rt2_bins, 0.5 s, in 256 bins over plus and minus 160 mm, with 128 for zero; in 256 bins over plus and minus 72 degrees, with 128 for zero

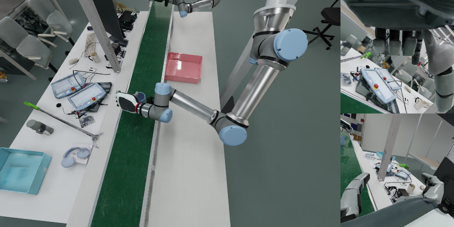R 768 -591 405, 53 85 -3, 82 -50 29, 99, tips 21 77 195, 20 190 193, 5 133 125, -17 130 124, -39 129 119. L 749 530 357, 11 -79 -60, 99 7 9, 99, tips -29 70 199, -31 183 197, -13 128 130, 9 128 128, 30 129 121. Camera 438 1043 1105, 3 -45 -89, -100 -6 0

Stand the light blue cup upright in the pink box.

0 128 128 128 128 128 128 0 128 128 128 128 128 128 128 128 128 128 128 128 128 128 128 106 120 118 176 126 100 0 128 128 128 128 128 128 128 128 128 128 128 128 128 128 128
